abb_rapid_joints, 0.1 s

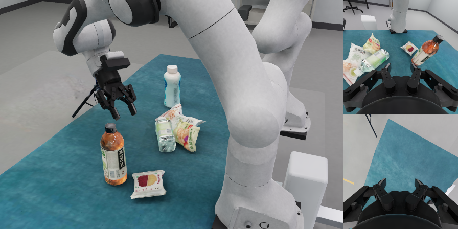R joints -26 -5 -3 -130 0 125 -9, 442 -497 260, 0 0 -100, -91 -42 0, 85. L joints 3 36 -31 -100 19 83 115, 422 88 132, -62 39 -68, 37 91 19, 60. Camera -52 902 689, 31 -80 -52, -93 -36 0
T_ROB_R: MoveAbsJ [-25.8,-4.7,-3.4,-129.9,-0.2,125.3,-9.0], vmax, fine, tool0;
T_ROB_R: g_MoveTo 84.9;
T_ROB_L: MoveAbsJ [2.7,36.4,-31.4,-100.2,18.6,83.0,114.7], vmax, fine, tool0;
T_ROB_L: g_MoveTo 60.2;

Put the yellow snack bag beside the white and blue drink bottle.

T_ROB_R: g_MoveTo 85.0;
T_ROB_L: MoveAbsJ [-2.6,29.2,-34.7,-110.8,21.6,92.7,106.1], vmax, fine, tool0;
T_ROB_L: g_MoveTo 60.0;
